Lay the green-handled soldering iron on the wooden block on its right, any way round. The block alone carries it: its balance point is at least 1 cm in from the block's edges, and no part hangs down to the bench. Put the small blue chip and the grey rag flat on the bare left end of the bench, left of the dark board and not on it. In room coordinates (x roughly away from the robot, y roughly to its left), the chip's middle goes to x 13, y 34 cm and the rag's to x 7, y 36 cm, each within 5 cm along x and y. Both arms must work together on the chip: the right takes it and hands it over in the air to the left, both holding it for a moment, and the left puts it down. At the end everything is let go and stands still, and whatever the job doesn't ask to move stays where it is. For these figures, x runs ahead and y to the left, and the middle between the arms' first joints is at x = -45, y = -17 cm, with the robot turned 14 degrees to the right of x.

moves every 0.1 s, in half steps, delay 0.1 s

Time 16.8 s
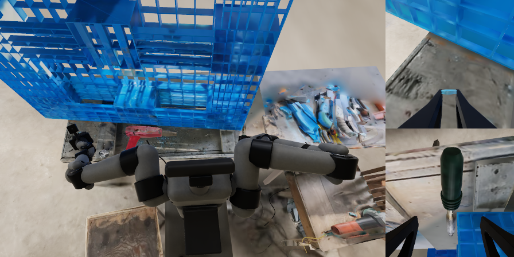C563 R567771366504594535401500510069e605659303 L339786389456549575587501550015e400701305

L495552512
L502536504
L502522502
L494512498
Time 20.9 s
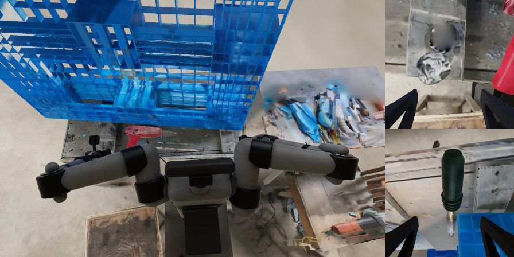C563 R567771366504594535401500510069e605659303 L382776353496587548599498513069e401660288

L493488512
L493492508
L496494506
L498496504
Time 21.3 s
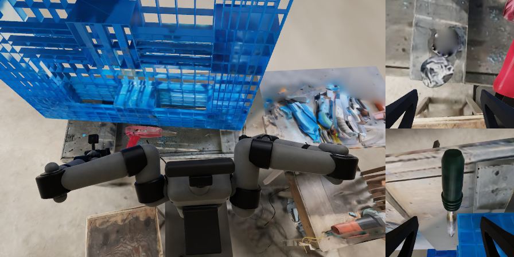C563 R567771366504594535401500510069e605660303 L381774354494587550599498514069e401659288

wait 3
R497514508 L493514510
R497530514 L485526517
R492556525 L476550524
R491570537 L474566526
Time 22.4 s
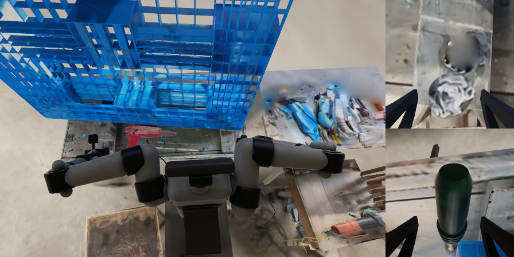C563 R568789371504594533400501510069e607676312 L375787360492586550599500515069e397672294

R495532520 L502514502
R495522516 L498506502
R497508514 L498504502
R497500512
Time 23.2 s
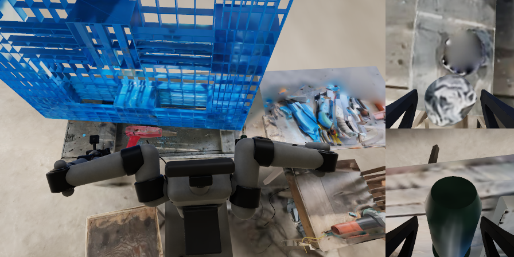C563 R567796373504594533400501510069e607683315 L375790360493586550599500515069e397674295

R498498506
R498498504
R498498504
hold
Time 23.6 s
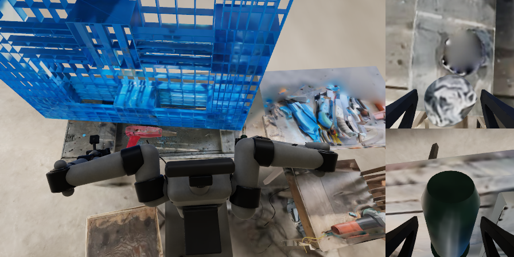C563 R567795374504594533400500510069e607683315 L375790360493586550599499515069e397674295

hold
hold
R500500500500500500460 L500500500500500500460
R500500500500500500460 L500500500500500500460
R500500500500500500460 L500500500500500500474
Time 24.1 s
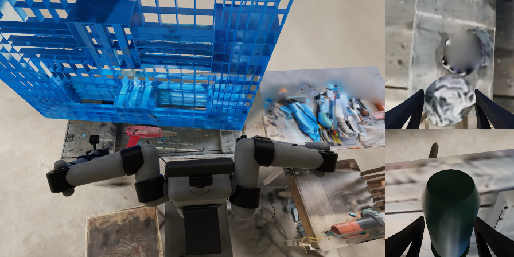C563 R567795374504594533400500510048e607683315 L375790360493586550599499515048e397674295

R500500500500500500460 L502500500500500500487
R500500500500500500460 L500498500500500500487
R500500500500500500460 L500500498500500500487
R502488500 L494488502
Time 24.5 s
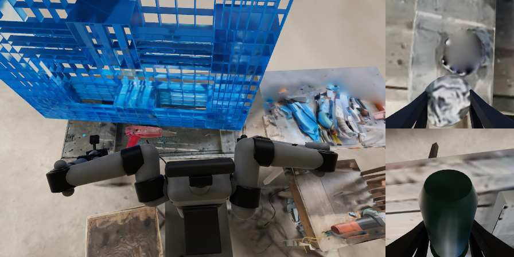C563 R567795374504594533400500510040e607682315 L375790360493586550599499515042e397674295

R504476502 L488476503
R510454503 L459464515
R515432509 L430456525
R539434521502496500490 L395468536
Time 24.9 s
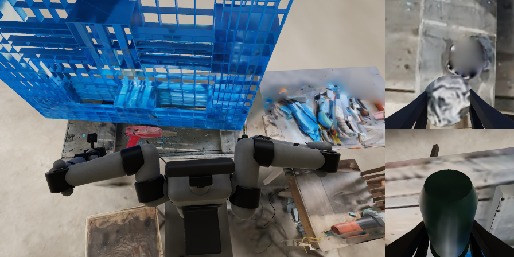C563 R568791373504595532400501510040e607679313 L370786362495586550599499513042e397674295

R558450528502494500490 L383490537
R581470538502492498490 L395518536
R597484541502492498490 L416542526
R601490544502490498490 L445562516494500496490
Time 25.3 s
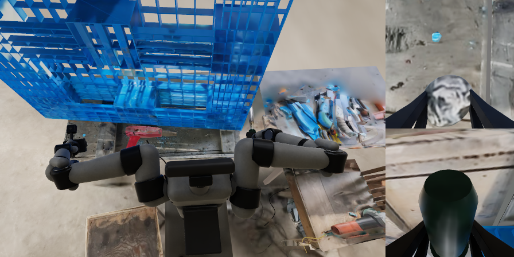C563 R580784379501595533400499505040e607672312 L345782371492585552599501514042e397681300

R599492541502490500490 L465570511
R592498537502490500490 L491562507
R584504532500490500490 L504550502
R558514524500492502490 L504528500
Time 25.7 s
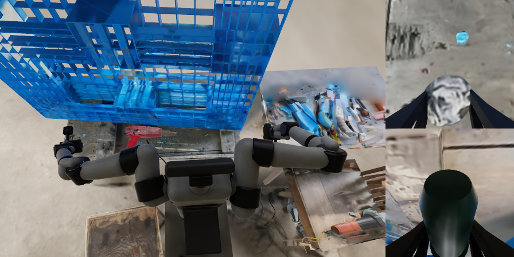C563 R601783387500594534400501498041e607673313 L337793373493586550599501514042e399696308

R541522519 L502514500
R519524509
R505520508
R502510506e506520498
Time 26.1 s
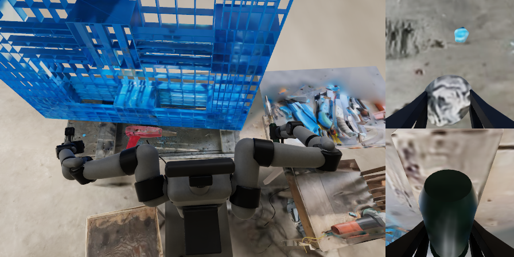C563 R609788389499594533400500495041e608679315 L337795374493586550599500514042e400699309

R502502506e506514496
R499508490
R505506488
R504500496
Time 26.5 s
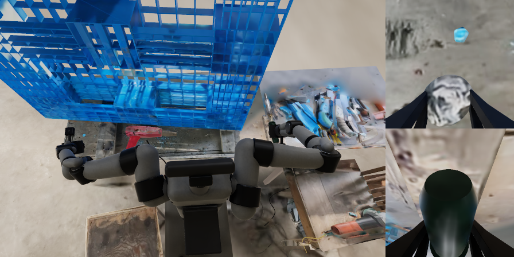C563 R608788391498594535400499495041e608682315 L337795374493586550599500514042e400700309

R502500494
R502500496
R504500498
hold
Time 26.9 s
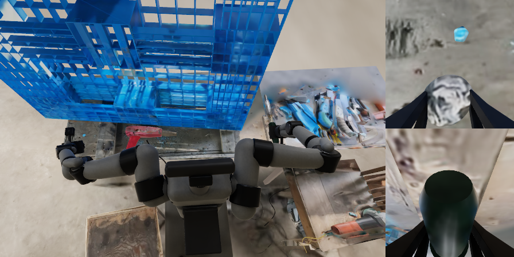C563 R609788391498594535400499495041e608682315 L337795374493587550599500514042e400700309

hold
R500500500498500500515 L500498500500500500525
R500500500500500500515 L500500500500500500525
R496502498500500500514 L500500500500500500518
hold
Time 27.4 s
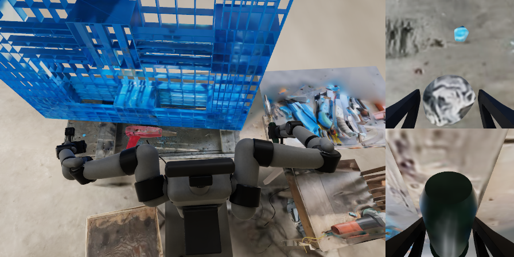C563 R609788390498594534400500495052e608682315 L337795373493587550599500514064e400700309

hold
hold
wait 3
R500490498500500500514 L500490498500500500505
R500480498500500500514 L500480496500500500505
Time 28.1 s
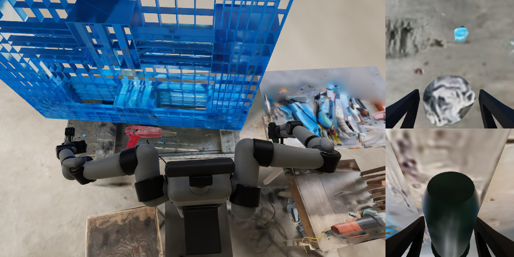C563 R609788390498594534400500495057e608681315 L337795374493587550599499514066e399699309

R502456496500500500510 L501454488
R505436490 L501434480
R509420489 L496416470
R511416483 L495408464
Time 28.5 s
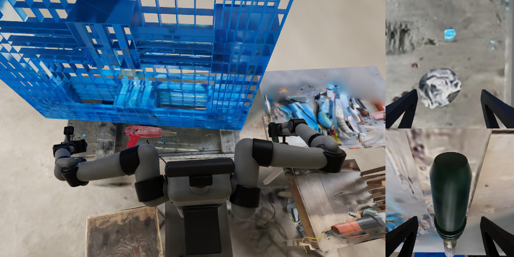C563 R609779389499594535400501495069e608674313 L341787371496587550599497513069e397690304

R505436484 L494428469
R503456488 L495448480
R499480492 L499476490
R492494495 L502496498
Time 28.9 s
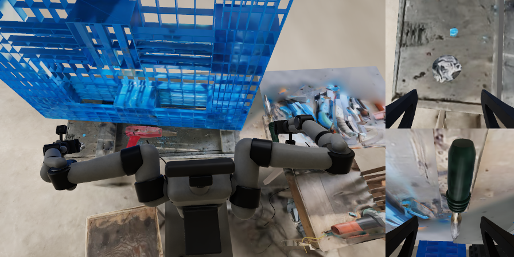C563 R612767387501594535400502495069e607664309 L340774365494587549599499514069e396676299

R492500495
R492502497
R492502497
R494500498
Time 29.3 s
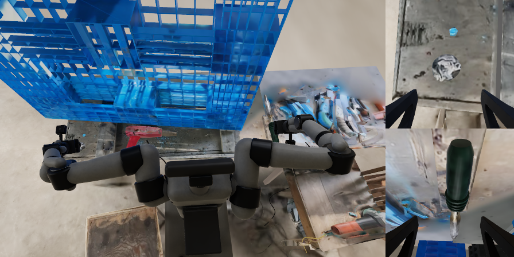C563 R612767387500594535400502495069e607663309 L340774365494587549599499514069e396675298

hold
hold
hold
hold
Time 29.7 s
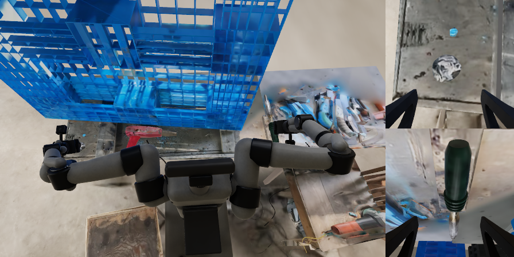C563 R611767387499594535400501495069e607663309 L340774365494587550599499514069e396675298

hold
hold
hold
hold
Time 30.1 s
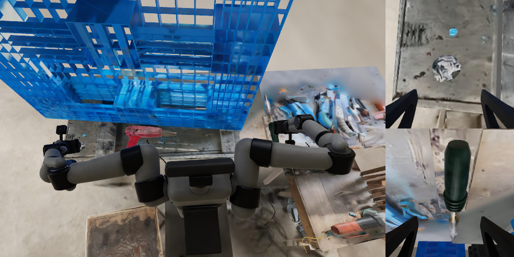C563 R611767387499594535400501495069e607663309 L340774365494587550599499514069e396675298

hold
hold
hold
hold
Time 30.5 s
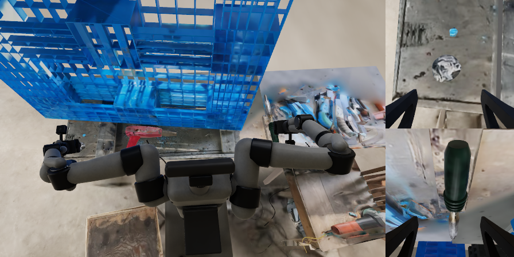C563 R611767387499594535400501495069e607663309 L340774365494587550599499514069e396675298

hold
hold
hold
hold
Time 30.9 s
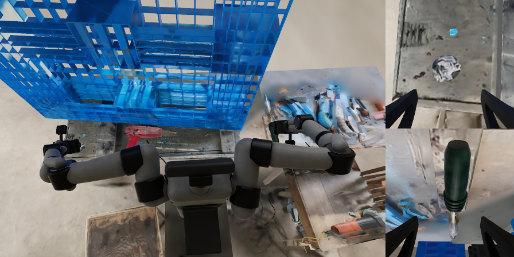C563 R611767387499594535400501495069e607663309 L340774365494587550599499514069e396675298

done
